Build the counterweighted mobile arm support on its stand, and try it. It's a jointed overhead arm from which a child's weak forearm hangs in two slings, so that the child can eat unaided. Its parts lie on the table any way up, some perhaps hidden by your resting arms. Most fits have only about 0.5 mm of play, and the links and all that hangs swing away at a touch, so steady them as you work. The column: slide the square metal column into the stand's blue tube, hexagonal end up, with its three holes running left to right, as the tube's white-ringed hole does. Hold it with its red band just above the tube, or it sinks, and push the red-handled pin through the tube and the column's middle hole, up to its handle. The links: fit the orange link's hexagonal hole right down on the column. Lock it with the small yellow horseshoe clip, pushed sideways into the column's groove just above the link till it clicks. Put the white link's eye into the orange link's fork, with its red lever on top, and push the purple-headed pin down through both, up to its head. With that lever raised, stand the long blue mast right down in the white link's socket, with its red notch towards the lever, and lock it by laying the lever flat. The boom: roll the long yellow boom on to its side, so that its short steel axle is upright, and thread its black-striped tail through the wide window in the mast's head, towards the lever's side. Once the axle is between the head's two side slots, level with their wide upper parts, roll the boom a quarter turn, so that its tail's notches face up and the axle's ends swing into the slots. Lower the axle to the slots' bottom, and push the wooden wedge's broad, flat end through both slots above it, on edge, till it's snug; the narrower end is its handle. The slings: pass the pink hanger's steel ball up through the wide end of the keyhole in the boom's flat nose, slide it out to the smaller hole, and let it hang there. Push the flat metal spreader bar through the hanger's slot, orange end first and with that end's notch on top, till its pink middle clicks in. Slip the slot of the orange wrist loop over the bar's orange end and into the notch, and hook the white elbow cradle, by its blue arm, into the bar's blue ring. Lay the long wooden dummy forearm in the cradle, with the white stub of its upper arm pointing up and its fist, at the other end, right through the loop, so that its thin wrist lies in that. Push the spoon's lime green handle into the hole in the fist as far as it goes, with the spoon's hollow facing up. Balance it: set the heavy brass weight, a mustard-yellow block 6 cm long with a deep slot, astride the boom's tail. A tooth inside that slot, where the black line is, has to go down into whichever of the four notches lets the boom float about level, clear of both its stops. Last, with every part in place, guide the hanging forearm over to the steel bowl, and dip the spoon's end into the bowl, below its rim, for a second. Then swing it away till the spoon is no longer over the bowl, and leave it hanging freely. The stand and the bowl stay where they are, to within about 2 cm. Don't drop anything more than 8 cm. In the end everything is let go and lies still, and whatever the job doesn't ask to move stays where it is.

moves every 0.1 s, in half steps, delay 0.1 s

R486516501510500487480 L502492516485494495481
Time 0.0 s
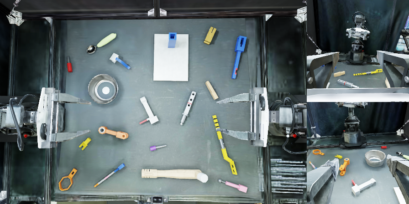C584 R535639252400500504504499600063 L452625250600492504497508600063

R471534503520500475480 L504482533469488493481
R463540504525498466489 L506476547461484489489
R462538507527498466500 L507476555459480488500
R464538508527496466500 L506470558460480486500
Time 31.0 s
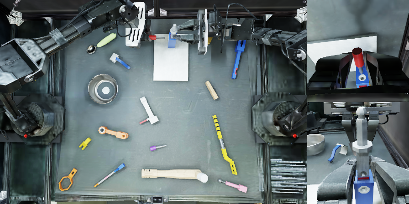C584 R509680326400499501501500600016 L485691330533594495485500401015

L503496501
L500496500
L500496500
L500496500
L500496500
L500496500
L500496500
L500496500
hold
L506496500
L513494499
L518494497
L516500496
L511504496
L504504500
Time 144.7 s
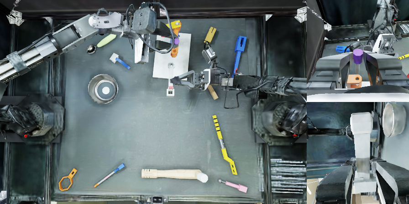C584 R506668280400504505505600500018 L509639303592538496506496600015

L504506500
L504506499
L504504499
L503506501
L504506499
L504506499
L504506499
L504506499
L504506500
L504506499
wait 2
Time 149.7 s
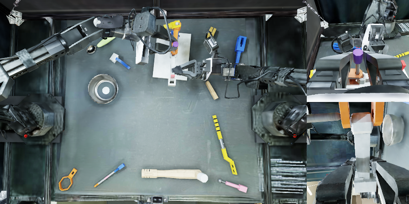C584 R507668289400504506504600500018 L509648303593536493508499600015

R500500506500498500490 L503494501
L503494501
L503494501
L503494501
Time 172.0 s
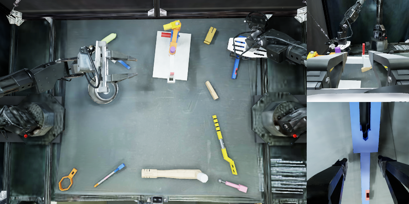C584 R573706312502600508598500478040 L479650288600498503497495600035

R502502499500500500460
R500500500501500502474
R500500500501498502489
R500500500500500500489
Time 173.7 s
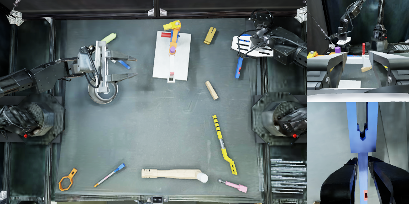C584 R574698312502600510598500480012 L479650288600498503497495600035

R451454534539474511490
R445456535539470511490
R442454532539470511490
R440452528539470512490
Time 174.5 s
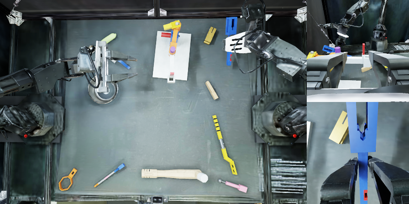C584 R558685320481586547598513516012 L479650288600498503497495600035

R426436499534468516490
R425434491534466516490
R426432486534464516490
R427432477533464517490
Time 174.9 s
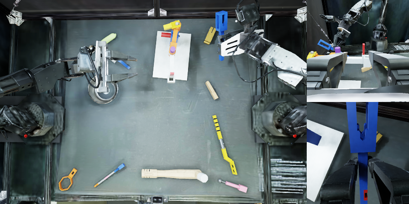C584 R548676321464573558592516536012 L479650288600498503497495600035

R427430473531466520490
R428428464530464521490
R427428458530462521490
R431426452530462521490
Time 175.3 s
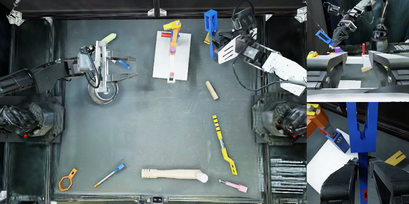C584 R537666317445558560581517557012 L479650288600498503497495600035

R433426445530462521490
R438426436528462521490
R440428431526462522490
R445430425526462522490
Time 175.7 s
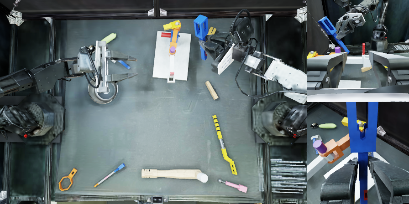C584 R528656308427541555565515575012 L479650288600498503497495600035

R449430419525460520490
R453430413523460521490
R458432409523460521490
R467440410521462520490
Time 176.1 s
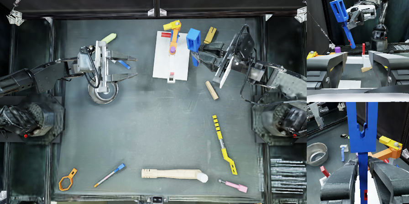C584 R520646296413525542545509589012 L479650288600498503497495600035

R472444412518464519490
R481456430515472516490
R471468432513470516490
R465478432513468516490
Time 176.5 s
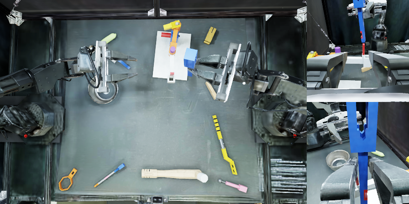C584 R516638284404513526527502596012 L479650288600498503497495600035

R466486440510472513490
R462500459507478512490
R462508474506482510490
R463510482504486511490
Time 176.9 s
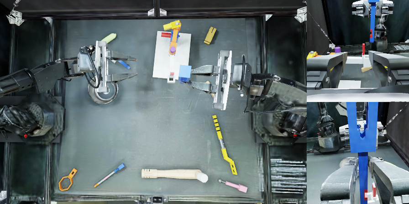C584 R511637277401505512512496599012 L479650288600498503497495600035

R473506485502488510490
R480502493501492508490
R486504501500496506490
R488502507500498506490
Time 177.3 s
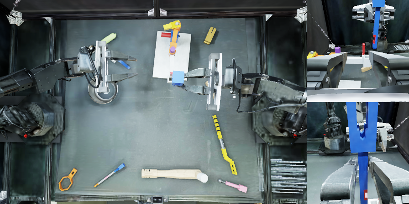C584 R507640275400501506506494600012 L479649288600498503497495600035

R491502510
R494502511
R494500511
R496500510
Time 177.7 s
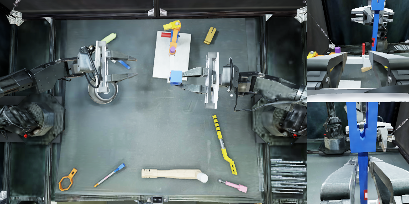C584 R506642276400500505505494600012 L479649288600498503497495600035

R497498510
R496496506
R497494503
R496494501
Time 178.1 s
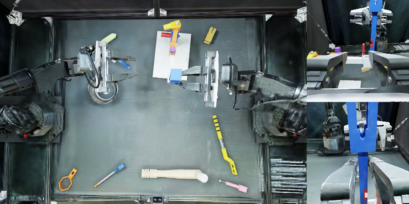C584 R506643277400500506506494600012 L479649288600498503497495600035

R496492501
R496492501
R496492501
R496492501
R496492501
R496492501
R496492501
R498494501
R498494501
R498494501
R491486510504498505490
R485478521507496508490
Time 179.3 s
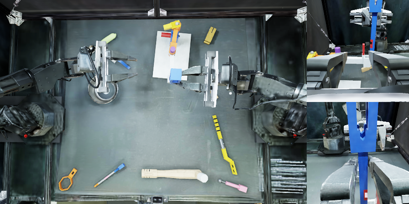C584 R506643277400500505505494600012 L479649288600498503497495600035

R484482526505498507490
R490490523
R494494511
R496490506
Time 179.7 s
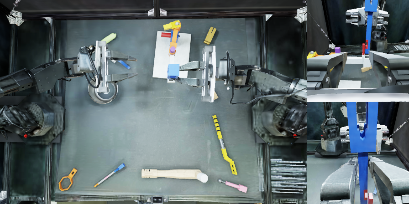C584 R504643281400498504504492600012 L479649288600498503497495600035

R499494503
R500500504498500501490
R503506503496502500490
R505512502
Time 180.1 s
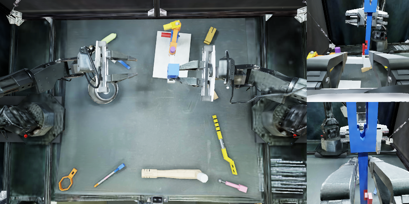C584 R504643281400498504504492600012 L479649288600498503497495600035

R507514502495502498490
R504510500
R503506501
R501504502
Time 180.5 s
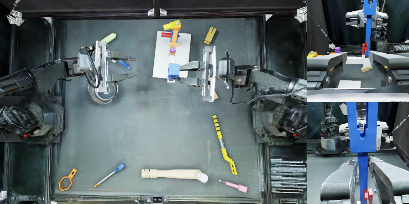C584 R505644281400499505505494600012 L479649288600498503497495600035

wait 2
R506494500499500503490
R510488498
R506494498
R502500499
R501508502497500499490
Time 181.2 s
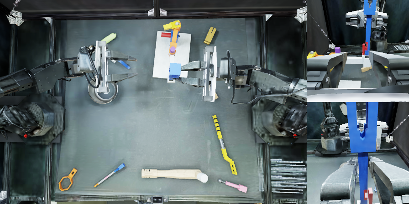C584 R505644281400498505505494600012 L479649288600498503497495600035

R501508502
R500504500
hold
hold
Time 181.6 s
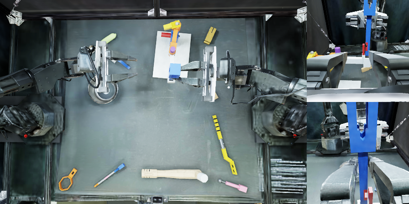C584 R505645281400499505505494600012 L479649288600498503497495600035

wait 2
R500508500
R502512499
R502514499502502499490
R502516499501500497490
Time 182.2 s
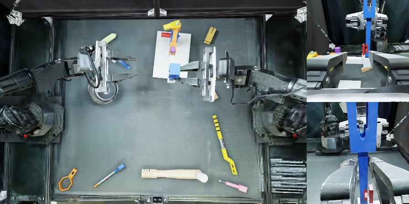C584 R506646281400499505505495600012 L479649288600498503497495600035

R501512497
R501512497
R502510499
R500506500
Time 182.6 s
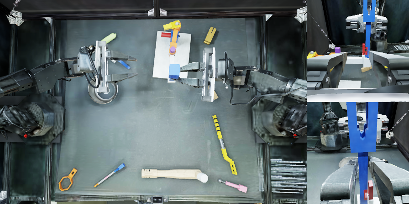C584 R506648281400500505505495600012 L479649288600498503497495600035

R500504500501500504490
hold
hold
hold
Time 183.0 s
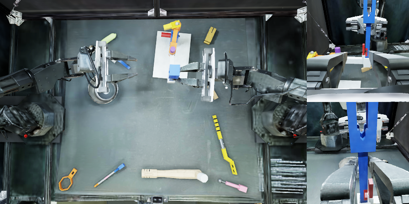C584 R506649281400499505505495600012 L479649288600498503497495600034

hold
hold
hold
L517500493500502500500
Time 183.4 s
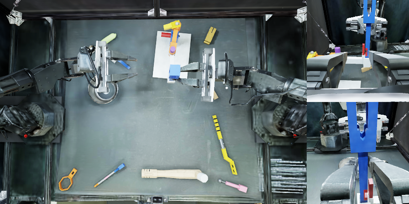C584 R506649281400499505505495600012 L479649288600498503497495600034

L535500486
L550500480500504500500
L555500481501504502500
R500502500 L555498481501504502500
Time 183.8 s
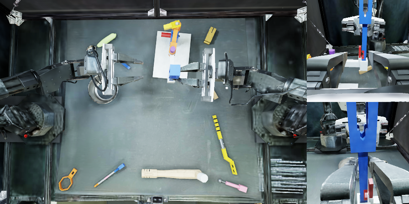C584 R506649281400499505505495600012 L485650285600499501499495600034

R500504500500502500490 L554498483501504502500
R500508500 L544498487
R497512499499504498490 L535498490
R498514501 L520496496
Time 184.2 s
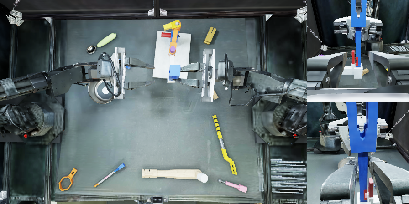C584 R506650281400498506506494600012 L493650281600500498502495600034

R500514500 L511498500
R500514500499498498490 L506498504
R501514502499494496490 L504498505
R503514501 L503498503
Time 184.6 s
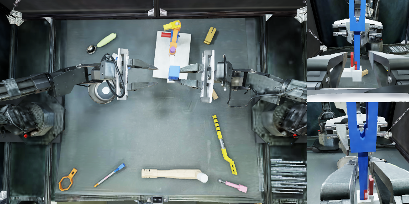C584 R506652281400499506506494600012 L494650281600500498502495600034

R503510501500500500490 L503496503
R500510500 L503496503
R500512500 L503496503
R500514500499498498490 L503498501
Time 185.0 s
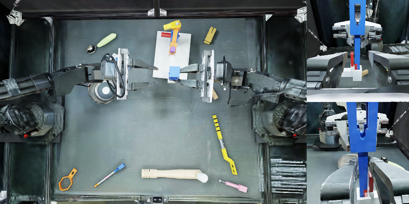C584 R506653282400499506506494600012 L495650281600500498502495600034

R502516499499496496490
R503520501498498494490
R503526501497502493490
R503526501497502493490
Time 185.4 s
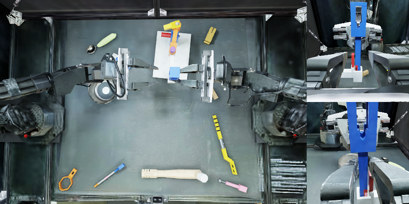C584 R506654281400499505505494600012 L495649281600500498502495600034

R501524502497500493490
R503524501497500493490
R503520501498500494490
R501514502
R501508502499500496490
R501506502497500499490
R499502503
R499498503498502501490
R499496503
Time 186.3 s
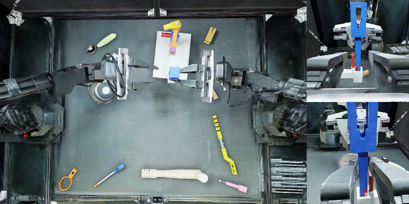C584 R506654282400499505505494600012 L495649281600500498502495600034

R498496501
hold
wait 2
R499496498
R499496498
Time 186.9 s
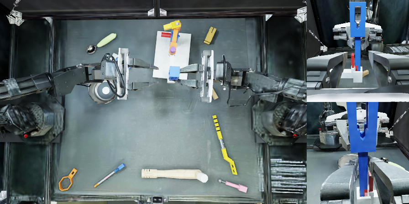C584 R506653282400499505506494600012 L495649281600500498502495600034

R498496501
hold
R500498500500498500526 L484500502
R500498500500498500526 L468500500
R503496501498500501520 L464500501
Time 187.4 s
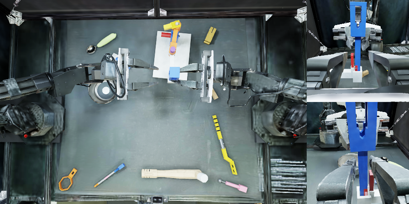C584 R506654281400499505505494600025 L494649280600499498502494600034

R504496500 L465502505
R522494500 L476504505
R540496499 L484504504
R553496503498504501500 L488506503
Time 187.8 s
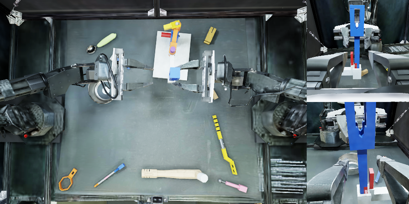C584 R508654281400500505505495600036 L491648280600499497503493600034

R558498505497508497500 L489506504
R546498512490516491495 L489504504
R531498520484524487495 L489504504
R518500525476528484500 L489506504
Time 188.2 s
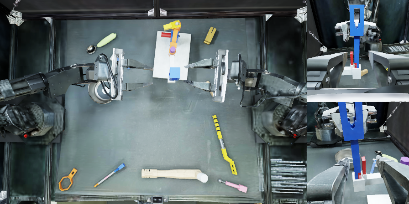C584 R516653284401503513513497599034 L491649280600499497503493600034

R509500522474530482500 L489506504
R504498522470528484500 L490506506
R501490523469528487500 L490504506
R499488524467528487500 L490504506
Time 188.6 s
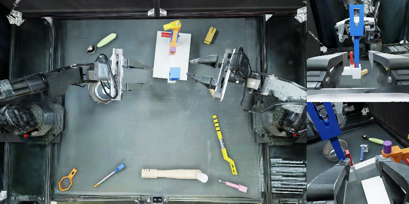C584 R519654288406518530532511594032 L491649280600499497503493600034

R496486523467526487500 L491504504
R497486519465526488500 L491504506
R497486519466524490500 L491504504
R494486513464524491500 L491504504
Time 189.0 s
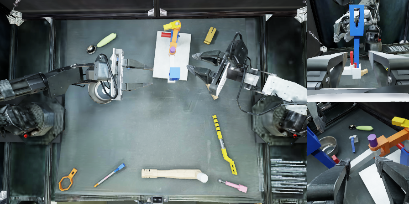C584 R520653292415534541550525583032 L491649280600499497503493600034

R493484514466522490500 L491504504
R492488512465522488500 L490504506
R490492513464522486500 L491504504
R488490509464520486500 L491504506
